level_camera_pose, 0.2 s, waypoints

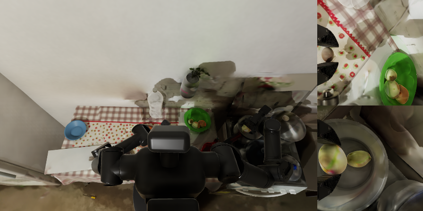R 599 1225 498, 17 97 15, 67 -1 -74, 56. L 53 1342 527, 42 78 47, 70 6 -71, 30. Camera 1399, -1 87 49, 100 1 0
R650806374517597515567499426056 L513836382542578547570506429030

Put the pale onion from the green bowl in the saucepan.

R650816371511599508562500421015 L517839384545578544563506423000
